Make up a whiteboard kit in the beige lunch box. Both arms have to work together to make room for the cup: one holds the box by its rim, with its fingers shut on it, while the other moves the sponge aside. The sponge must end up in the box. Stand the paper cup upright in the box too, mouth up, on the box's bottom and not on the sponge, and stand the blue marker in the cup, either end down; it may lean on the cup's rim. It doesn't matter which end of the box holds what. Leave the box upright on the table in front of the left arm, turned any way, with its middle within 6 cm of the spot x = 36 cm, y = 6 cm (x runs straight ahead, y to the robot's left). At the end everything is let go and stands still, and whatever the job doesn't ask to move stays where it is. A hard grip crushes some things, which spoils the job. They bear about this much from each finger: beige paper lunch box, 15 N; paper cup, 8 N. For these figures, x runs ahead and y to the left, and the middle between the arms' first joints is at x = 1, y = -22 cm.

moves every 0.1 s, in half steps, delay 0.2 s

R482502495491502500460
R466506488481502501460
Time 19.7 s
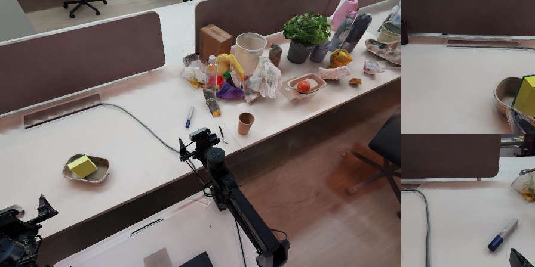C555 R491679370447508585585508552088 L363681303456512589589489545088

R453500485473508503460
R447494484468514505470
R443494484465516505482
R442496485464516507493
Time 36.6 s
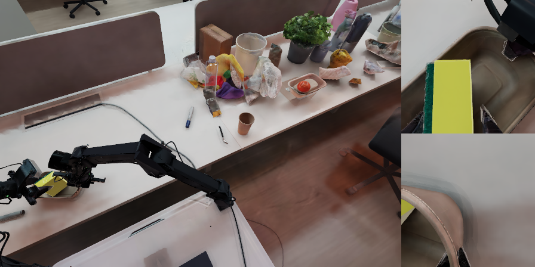C555 R383708328460592499592540500005 L359699325542575550576500436035

hold
R502500497
hold
L496486500500492500507
L494472499500484500500
L488470500500472500500
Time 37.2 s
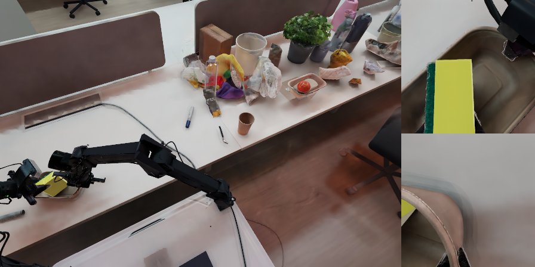C555 R383708328460592499592540500005 L359699325542575550577500436022

L486480501501464498500
L484494500499460497500
L480496503501458498500
L479496504500458500500
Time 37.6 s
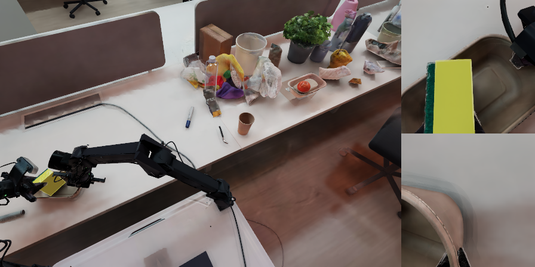C555 R383708328460592499592540500005 L358695325533576557586500449022

L479496504502458501500
L480496503502460501500
L480496503503460499500
L479496504503458499500
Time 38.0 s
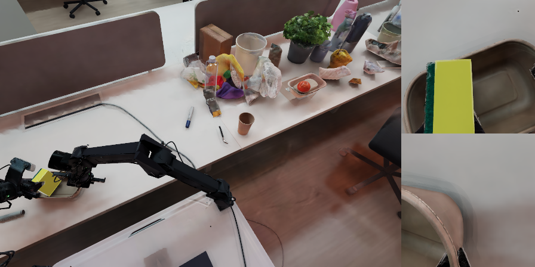C555 R383708328460592499592540500005 L355695325518576563596500472022

L479496504503458499500
L482502504502470501500
L486508504502484501500
L492512502502492501500
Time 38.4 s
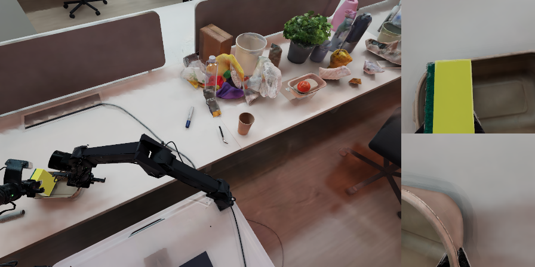C555 R383708328460592498592540500005 L352695325503576565600499496022

L494514503502494501500
L495516502502494501500
L494514503502494501500
L494508503
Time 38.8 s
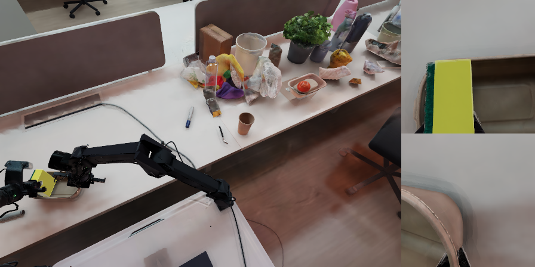C555 R383709328460592498592540500005 L352697325500576565600499501022

L496502503
hold
hold
hold
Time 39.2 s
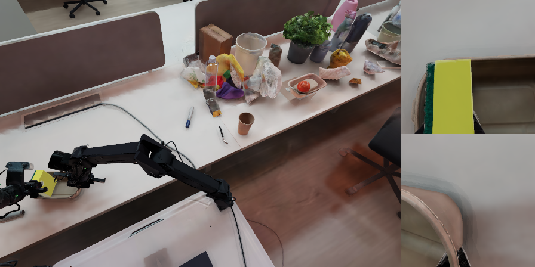C555 R383709328460592498592540500005 L351699325499576565600498503022

hold
hold
hold
R500500500501500498536 L497500501501498503534
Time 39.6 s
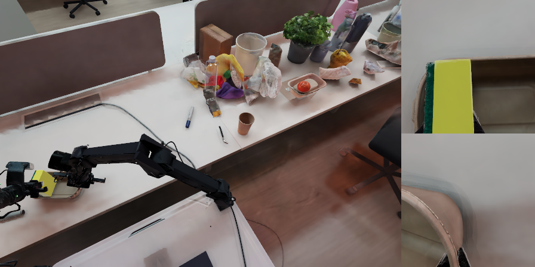C555 R383709328460592498592540500005 L351699325499575566600499503022

R500500500501500498536 L497500501501500503534
R493498505501500503525 L500498500500500500522
R486494513503502506506 L500498500500500500505
R487494515503502506500
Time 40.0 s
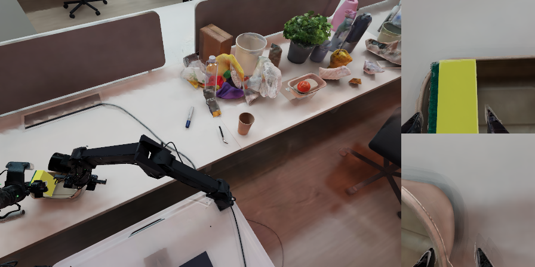C555 R385709326463593496593537501034 L351699325497575566600500504051

R485494514503504506500
R486494517503504506500
R493476517503504506500 L503490495
R502458517503504506500 L501484489
R517438523503504506500 L504478481
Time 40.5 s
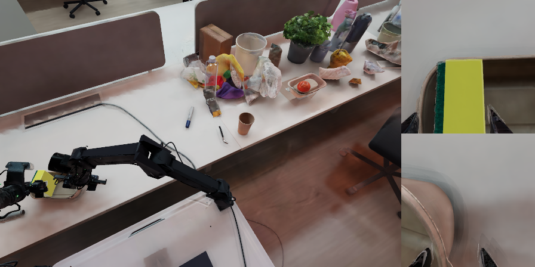C555 R385710325464593496593536501039 L351699325497576565600500504055

R524424530505504507500 L504474477
R535434543504504505500 L506472478
R543448550505506503500 L506470478
R547466559506506501500 L507472476
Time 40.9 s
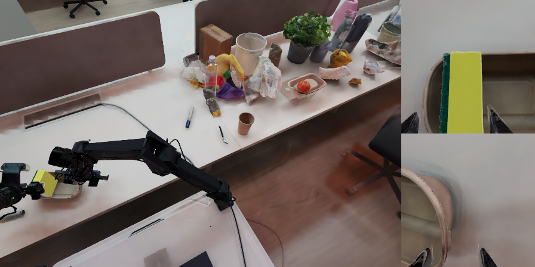C555 R390701327464593496593536501039 L351695322496576565600500506055

R544474564507506499500 L507472476
R544480568507506499500 L508472477498504499500
R545482567507506499500 L510470478
R547482568507506499500 L512470479497504498500
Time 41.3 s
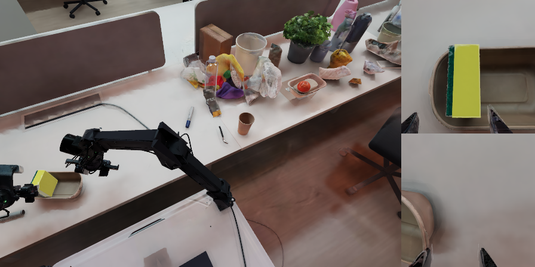C555 R399696335467594498594533499039 L351690318496575566600500506055

R545482567507506499500 L512470479495504497500
R547484568507506499500 L512470479495504497500
R547486568509506500500 L512472479
R548484566509506500500 L512472479497502498500
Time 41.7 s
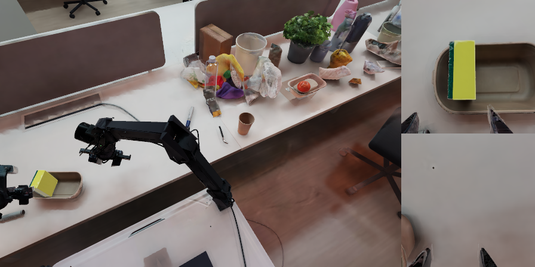C555 R411694346471596501596529497039 L352683314496577564600500505055

R548484566510504499500 L514470480495502497500
R549484569508506498500 L512470479495502497500
R550486570509506496500 L511472476494502499500
R550486570511506497500 L511472476494502499500
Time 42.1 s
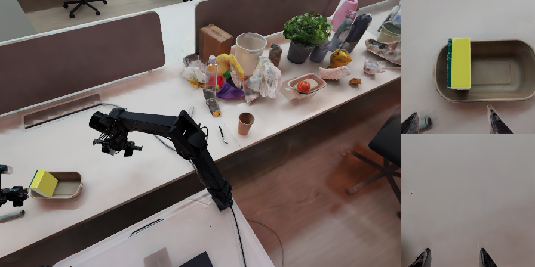C555 R421693356475597503597526495039 L354677310497578562600500505055

R553486569511504497500 L512472479494502499500
R552486571511504497500 L508484486
R554488572511506497500 L505496491
R555488570512506495500 L500502496
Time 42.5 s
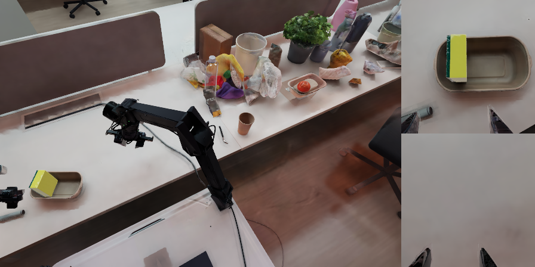C555 R432692366479598505597522493039 L355672307497580560600500505055

R555488570510506494500
R555490570510504494500
R555490570512504495500
R555488573512506495500
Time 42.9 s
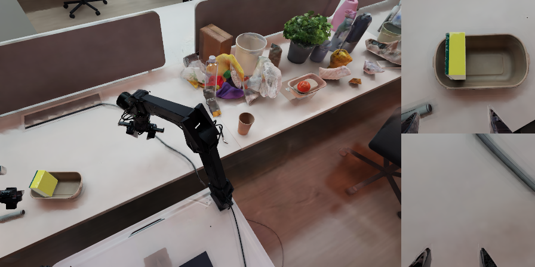C555 R442691375483598507598517491039 L356672306498580559600500505055

R555490573512506495500
R556494571512506495500
R556494571512504495500
R558496572511504492500
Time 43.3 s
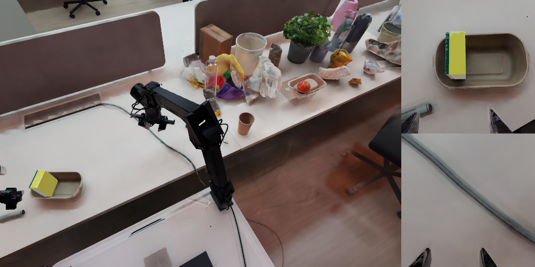C555 R452690385487599510598514489039 L355672306498581559600500504055

R558496572511504492500
R558500572511506492500
R558502572511506492500
R558502572511504492500
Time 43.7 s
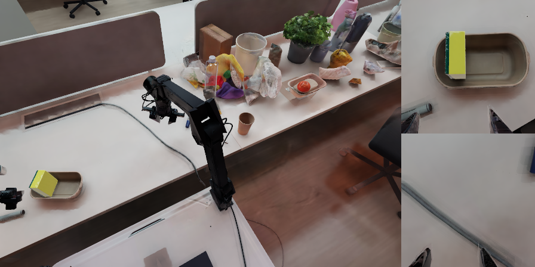C555 R462690394491599512599511487039 L355672306498581559600500504055

R560502573509504492500
R560504573510504490500
R563504572510506490500
R542502551510504494500
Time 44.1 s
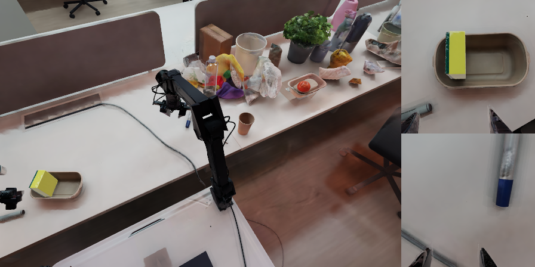C555 R473691406496599515599507485039 L355672306498581559600500504055

R538500547510504494500
R534502549510504494500
R539504552510504494500
R531500543509504496500
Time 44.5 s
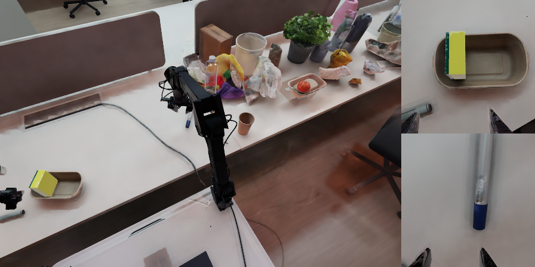C555 R481693413499599516599503483039 L356672306498581559600500504055

R522498538509502496500
R521498537509502496500
R524500534509504496500
R527498534509504496500
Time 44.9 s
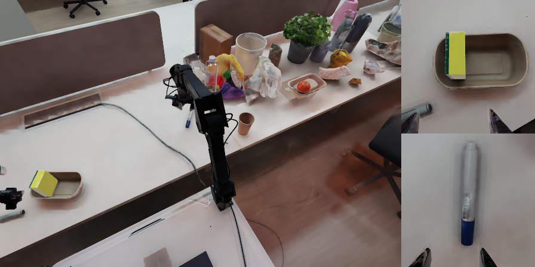C555 R485694417501599517598502483039 L356672306498581559600500504055

R523498533509504496500
R518498533509504496500
R518498533509504496500
R521498532509504496500
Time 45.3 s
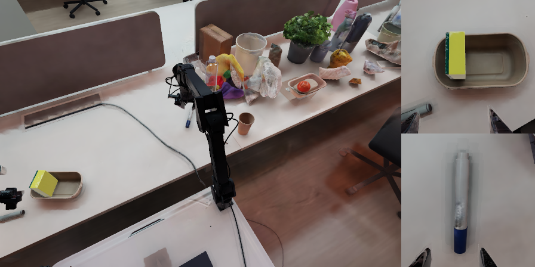C555 R488694419502599517598501482039 L356672306498581559600500504055

R518496529509504496500
R514496524508502498500
R509494521508502498500
R507496520510502499500
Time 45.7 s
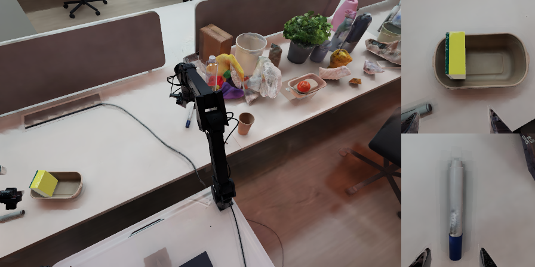C555 R489695421503598517598500482039 L356672306498581559600500504055

R507496520510504499500
R509494521508504498500
R509492521508504498500
R509492521508504498500
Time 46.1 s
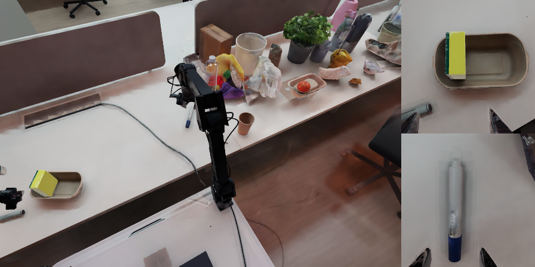C555 R490695421503598517598500482039 L356672306498581559600500504055

R509496517508504498500
R511496518508504498500
R510496519508504498500
R509492521508504498500
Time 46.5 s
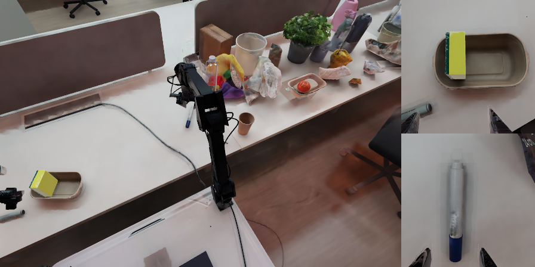C555 R489695421503598518598500482039 L356672306498581559600500504055

R509492521508504498500
R510494519508504498500
R509496517508504498500
R511496518508504498500
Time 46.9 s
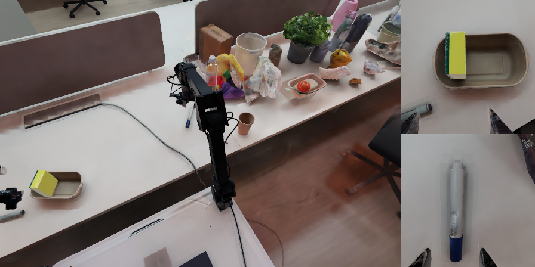C555 R489695421503598518598500482039 L356672306498581559600500504055

R510496519508504498500
R509494521508504498500
R510494519508504498500
R510494519508504498500
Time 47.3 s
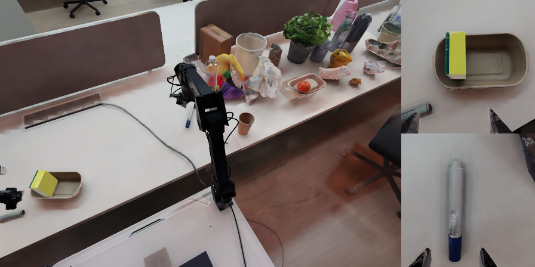C555 R489695421503598518598500482039 L356672306498581559600500504055

R510494519508504498500
R510494519508504498500
R508494518508504498500
R505496516507502499500
R503498511
R502498508
R503498506
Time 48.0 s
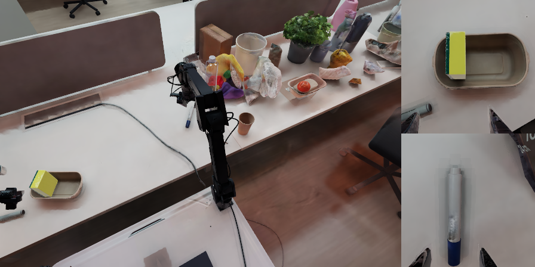C555 R490695423504598520598500481039 L356672306498581559600500504055

R503498506
R503498506
R503498504
R500498504
R501498503
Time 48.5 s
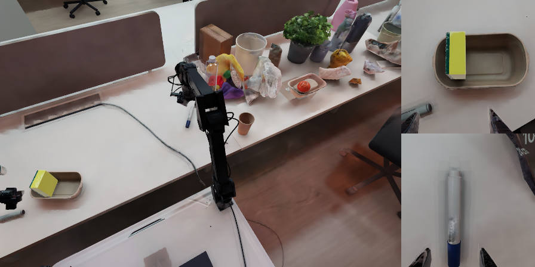C555 R490695423504598520598500481039 L356672306498581559600500504055

R501510514
R502524524
R502544538
R502552545
R499532534
R499528527
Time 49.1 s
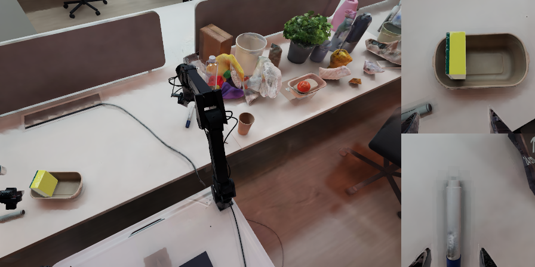C555 R491700427505598520598499480039 L356672306498581559600500504055

R499528527
R498536529
R501524519
R498516515
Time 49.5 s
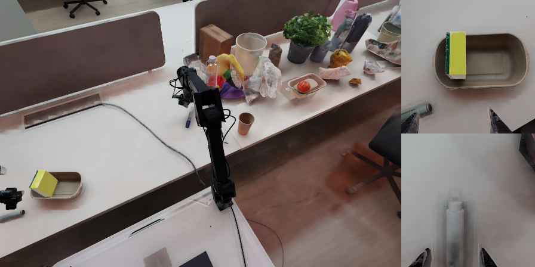C555 R491707431505598520598499480039 L356672306498581559600500504055

R499516513
R499520513
R500520509
R500518509
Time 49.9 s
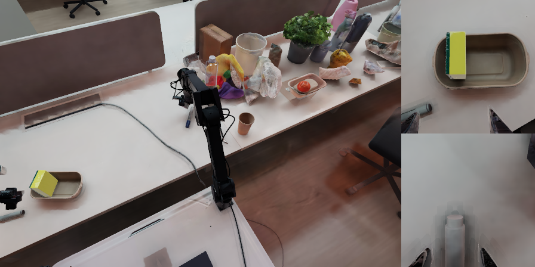C555 R491710433505598521598499480039 L356672306498581559600500504055

R500518509
R500518509
R499514506
R500510504
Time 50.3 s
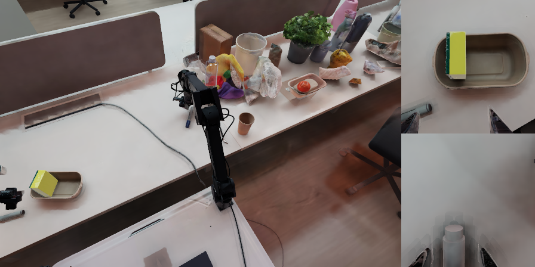C555 R491714435505598521598499480039 L356672306498581559600500504055

R498506503
R498504503
R499504502
hold
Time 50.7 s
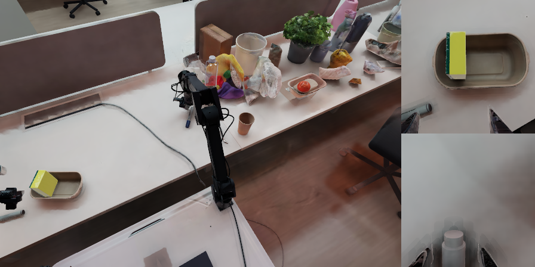C555 R491715435505598521598499480039 L356672306498581559600500504055

hold
hold
hold
hold
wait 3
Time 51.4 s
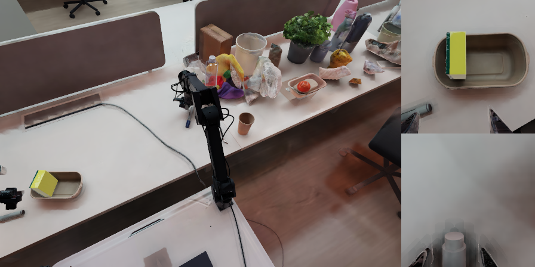C555 R491715435504598521598500481039 L356672306498581559600500504055

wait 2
R500500500500500500461
R500500500500500500461
R500500500500500500474
R500500500500500500484
R500500500500500500484
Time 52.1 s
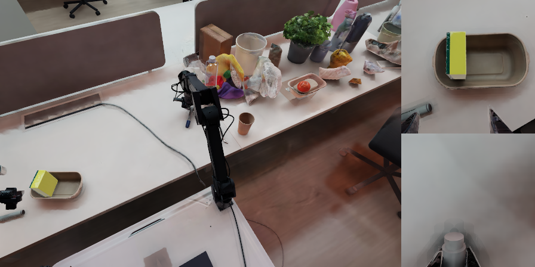C555 R491715435504598521598500481017 L356672306498581559600500504055

R500500500500500500484
R500480500
R500462500
R504438493
R510424487503502499490
R520418477509502496490
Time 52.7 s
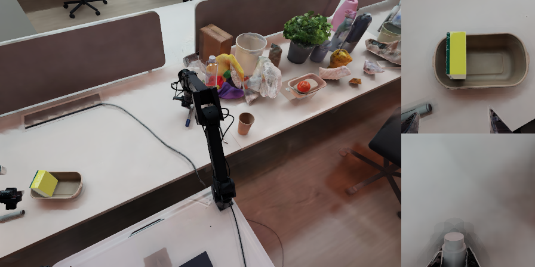C555 R491712435504598521598500481017 L356672306498581559600500504055

R528424470515504494490
R541440459517506494490
R549452459522506494490
R553458459526506491490
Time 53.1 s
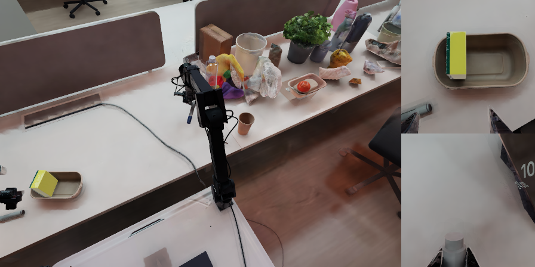C555 R494700430506597525598499480017 L356672306498581559600500504055

R550458460527506492490
R549460461527506492490
R550460460526508491490
R550462460526508490490
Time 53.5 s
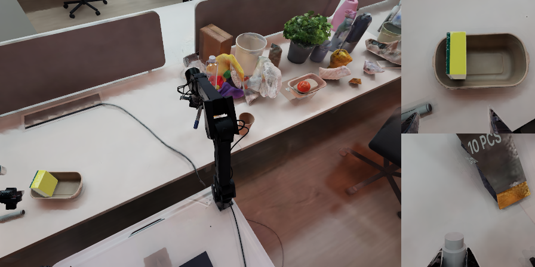C555 R503694420510593536597499476017 L356672306498581559600500504055

R551462458526506491490
R553460459526506491490
R553460459526508491490
R551462458526508490490
